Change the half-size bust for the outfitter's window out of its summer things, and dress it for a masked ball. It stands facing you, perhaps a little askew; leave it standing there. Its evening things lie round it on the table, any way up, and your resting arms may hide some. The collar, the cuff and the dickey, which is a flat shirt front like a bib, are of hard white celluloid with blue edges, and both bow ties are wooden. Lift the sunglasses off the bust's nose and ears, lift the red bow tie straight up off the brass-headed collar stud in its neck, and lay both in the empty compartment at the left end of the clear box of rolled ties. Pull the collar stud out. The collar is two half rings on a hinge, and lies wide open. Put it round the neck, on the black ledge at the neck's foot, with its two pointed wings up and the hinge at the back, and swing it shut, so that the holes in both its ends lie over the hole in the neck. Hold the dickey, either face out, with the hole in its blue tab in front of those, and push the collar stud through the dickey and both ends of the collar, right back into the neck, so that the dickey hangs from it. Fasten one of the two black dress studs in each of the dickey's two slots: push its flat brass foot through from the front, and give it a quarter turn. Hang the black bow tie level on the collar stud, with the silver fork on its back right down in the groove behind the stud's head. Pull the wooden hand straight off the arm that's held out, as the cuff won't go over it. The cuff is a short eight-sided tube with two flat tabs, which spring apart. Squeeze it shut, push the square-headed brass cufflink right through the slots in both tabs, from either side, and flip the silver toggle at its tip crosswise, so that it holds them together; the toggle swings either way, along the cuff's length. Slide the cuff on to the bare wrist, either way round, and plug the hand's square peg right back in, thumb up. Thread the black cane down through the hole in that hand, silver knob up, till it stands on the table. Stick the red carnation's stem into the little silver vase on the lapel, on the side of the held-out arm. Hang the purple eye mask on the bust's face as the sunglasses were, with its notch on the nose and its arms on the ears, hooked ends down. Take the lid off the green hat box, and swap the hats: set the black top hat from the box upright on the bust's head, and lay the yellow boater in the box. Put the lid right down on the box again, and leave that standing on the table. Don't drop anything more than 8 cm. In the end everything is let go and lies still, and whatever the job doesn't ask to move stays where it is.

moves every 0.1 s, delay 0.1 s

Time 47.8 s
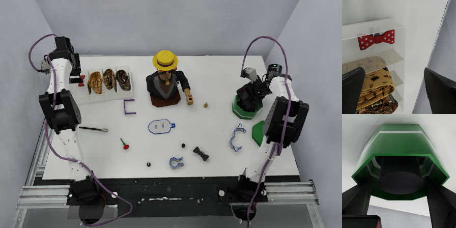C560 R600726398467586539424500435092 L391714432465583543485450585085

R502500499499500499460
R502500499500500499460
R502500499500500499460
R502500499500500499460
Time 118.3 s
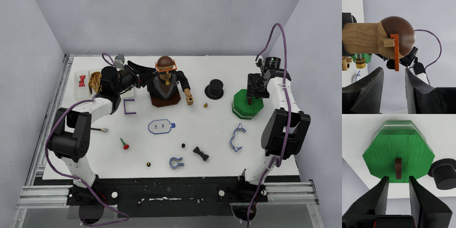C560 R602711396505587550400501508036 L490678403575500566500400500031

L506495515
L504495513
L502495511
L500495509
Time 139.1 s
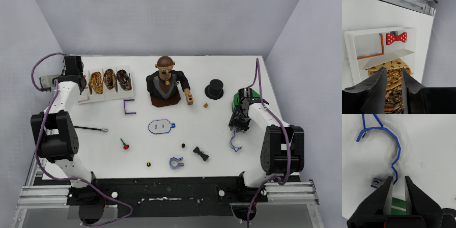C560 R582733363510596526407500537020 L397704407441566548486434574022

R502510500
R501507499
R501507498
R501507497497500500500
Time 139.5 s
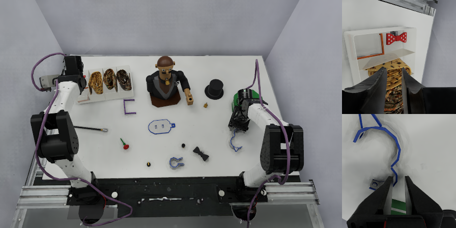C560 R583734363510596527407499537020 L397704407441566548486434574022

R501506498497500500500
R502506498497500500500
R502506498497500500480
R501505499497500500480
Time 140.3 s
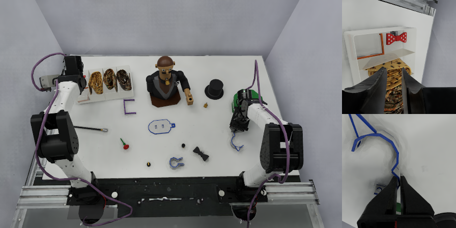C560 R583735363510596526407500537004 L397704407441566548486434574022

R501502499
R501502499
R501502499
R501502499
R501502499
R501502499
R501502499
R501502499
R501502499
R501502499
R501502499
R501502499
R501502499
R501498498
R501494497498500500497
R501487497
R501480496
R501471500
R501464504
R501469504
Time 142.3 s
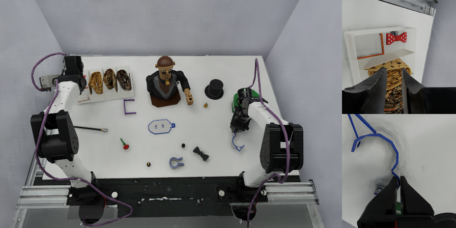C560 R583733362510597523407501537004 L397704407441566548486434574022

R501477501
R501485497
R501487498
R501487500503499500497
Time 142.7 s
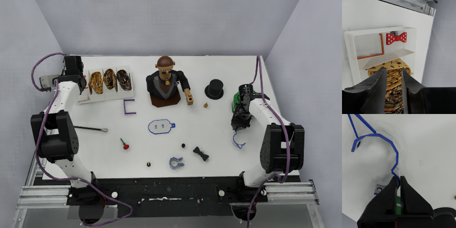C560 R583729363510597521407502537004 L397704407441566548486434574022

R501487501504499500497
R501488502504500500497
R501491502
R500496502
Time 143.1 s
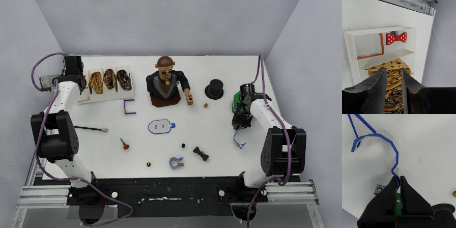C560 R583726362510596524407501537004 L397704407441566548486434574022

hold
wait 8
R495500500 L504500498501502500500
R490498500501501501497 L508499496502504500500
R482495500502503502497 L515498491503507501500
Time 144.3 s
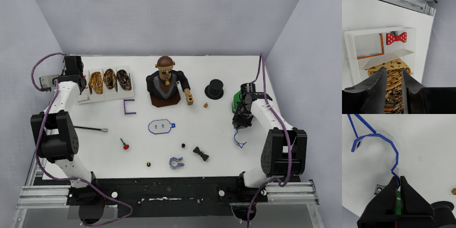C560 R583725363510596525407500537004 L397704407442566548486434574022

R476492500503506503497 L520495486504510501500
R466486501504508504497 L529487482507514501500
R461480501506511505497 L535482480509517501500
R465479501507511504497 L533483483509516501500
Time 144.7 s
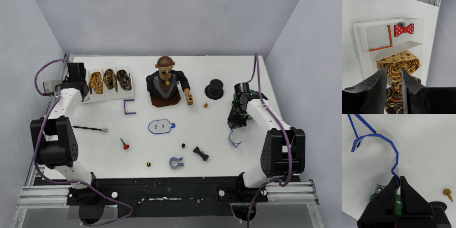C560 R575724363508596526408498538004 L402706401446565553491433574022

R464478500507513504497 L534486483508517501500
R464479500507514504497 L534489482508518501500
R460478501507514504497 L537493478507519501500
R471483500506512504497 L528492484505515501500
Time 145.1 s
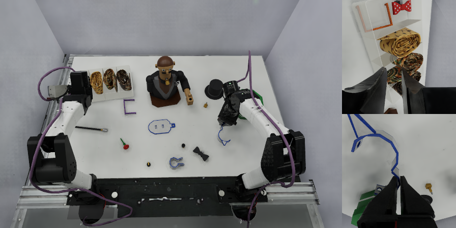C560 R563719364506595531410492544004 L412703394455562564502428570022

R472482500507512504497 L529490485506515501500
R471482500507513504497 L531491484507516501500
R466479501507513503497 L536497477506517501500
R459477502508512504497 L539494474506519501500
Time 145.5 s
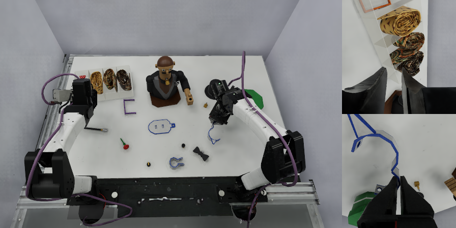C560 R555716364506594534414487549004 L419702390463559572509425566022

R461478502508513504497 L539491476507519501500
R464483501507514503497 L538493476507519501500
R464486501506514503497 L539495475507519501500
R464486502506515503497 L540496474507519501500
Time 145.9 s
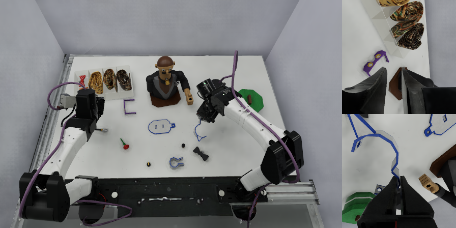C560 R538707365502590543418477552004 L432700380478554581521421558022

R466485502506514502497 L538496475507518501500
R466484503506514502497 L537496476507518501500
R466484503506514502497 L535496476506518501500
R465484503507514502497 L535496476506518501500
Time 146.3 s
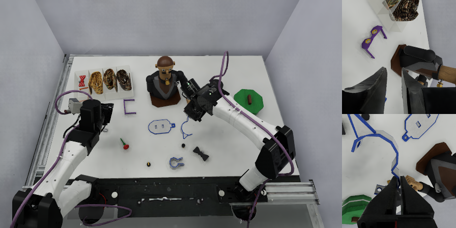C560 R525701366502588548423471557004 L443699372492549587530418549022

R477490502505512501497 L527498483505513501500
R480491501505511501497 L528499481505514501500
R481491502505511501497 L531500478505515502500
R478489503506510501497 L533499476506516502500
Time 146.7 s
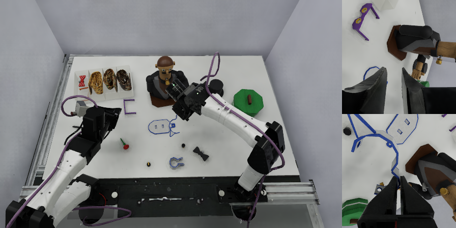C560 R515697366503586552428466560004 L452698366505545589536416540022

R478490503506509501497 L536496474507517501500
R483493501505508500497 L534496475507516501500
R489494502504508499497 L532498476507515501500
R495496502503507499497 L532497476508514502500
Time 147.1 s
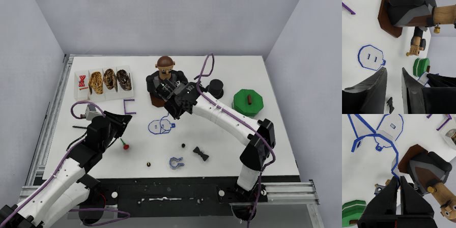C560 R506693367503583555432461562004 L465696357523540589542413528022

R500499501502505498497 L532496476509514501500
R504502500502504498497 L531496478509513501500
R504502500502503498497 L527496481508511501500
R503502501502503498497 L522496485507509501500
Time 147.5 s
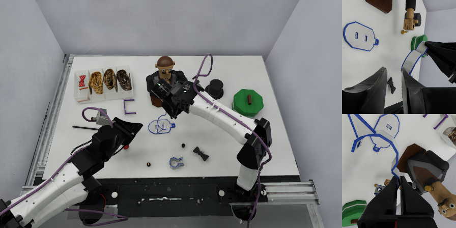C560 R505692367504583556434460564004 L476696348539535585545412515022

R503502500502503498497 L518496489507507501500
R503502500501502498497 L514498492506505501500
R502502500 L511500494505504501500
R502503500 L509501495504503502500
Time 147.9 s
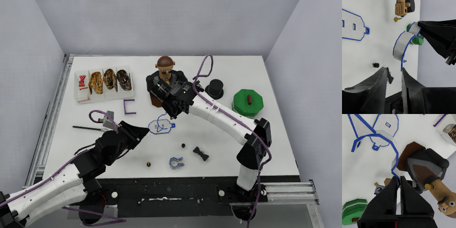C560 R505692367505582557435459564004 L482694343547531583546411507022

R501503500 L507501497504503502500
R501502499 L507502497504503502500
L507502497504503501500
L508502496503503501500
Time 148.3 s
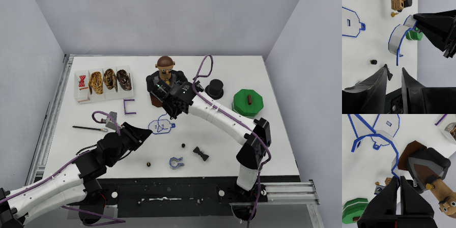C560 R506693367507582557435460565004 L485694341550529581546411503022

L507503496503502502500
L504502499503501502500
L501501501503500501500
L499501502
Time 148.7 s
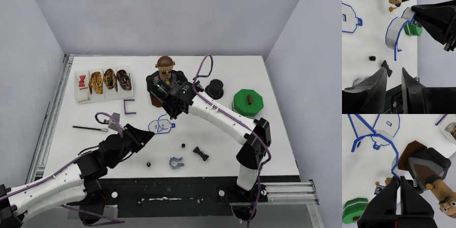C560 R506693367507582557435460565004 L487694339553529580547412501022

L499502502
L499502502
L499502502
hold
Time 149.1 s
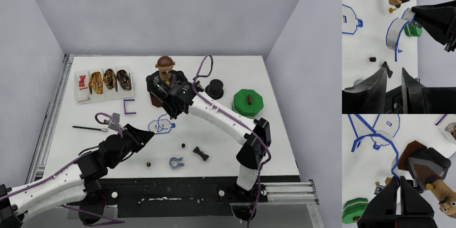C560 R506693367507582557435460565004 L487695340552528580547412500022

hold
hold
hold
hold
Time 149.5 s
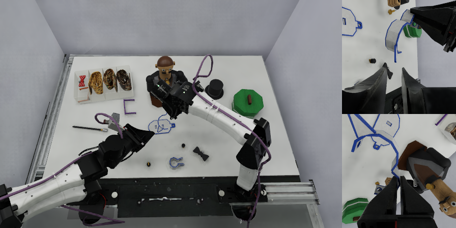C560 R506693367507582557435460565004 L487694340552527581547412499022

hold
L502501500499499499500
L504500501500497498500
L506500501500495496500
L507500501500494495500
L506499502500493494500
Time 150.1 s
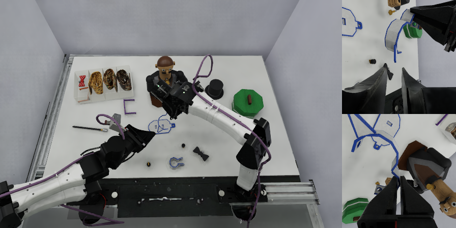C560 R506693367507582557435460565004 L488695340551527582547412499022

L505499504500492493500
L505496504500492492500
L505497504500492492500
L505497504500492493500
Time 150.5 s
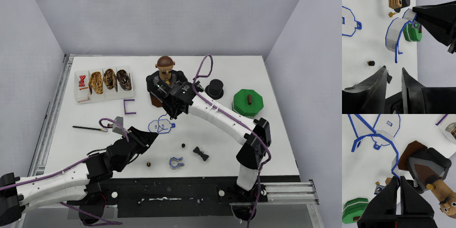C560 R506693367507582557435460565004 L491697340547525584545411501022

L505498504500492493500
L504499505500492494500
L503499505500493494500
L502498508500495495500
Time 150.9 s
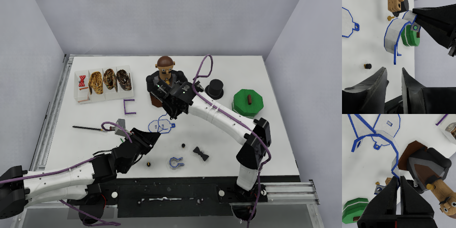C560 R506693367507582557435460565004 L493698341543523587543410503022

L502497509500496496500
L501497507499498497500
L502498507499498497500
L502497509499498497500
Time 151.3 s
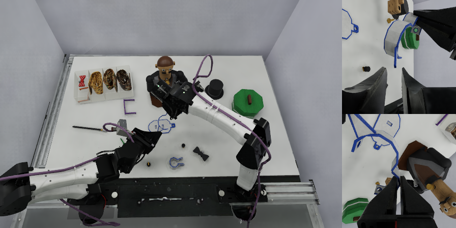C560 R506693367507582557435460565004 L494698342542523588541409504022

L504498510499499497500
L505498510
L505495507499501497500
L505493503500502497500
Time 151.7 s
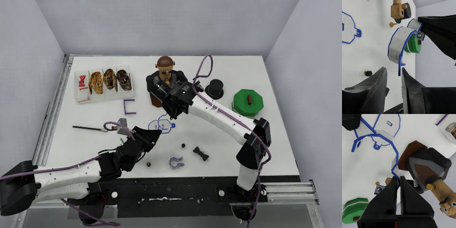C560 R506693367507582557435460565004 L494700345539523589542409505022

L505492501500502497500
L504492501500502497500
L504493501
L504494501
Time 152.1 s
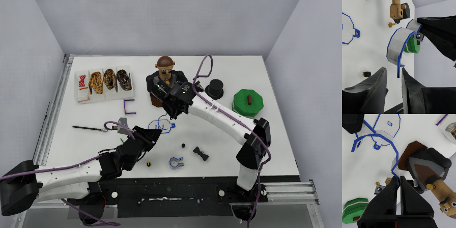C560 R506693367507582557435460565004 L494700345540523589541409505022

L503494501
L503494501
L503494501
L502494501
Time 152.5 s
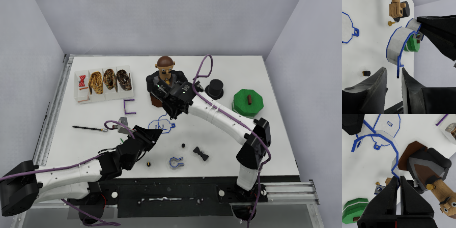C560 R506693367507582557435460565004 L494700345541523588541409505022

L501495501
L500498500
hold
hold
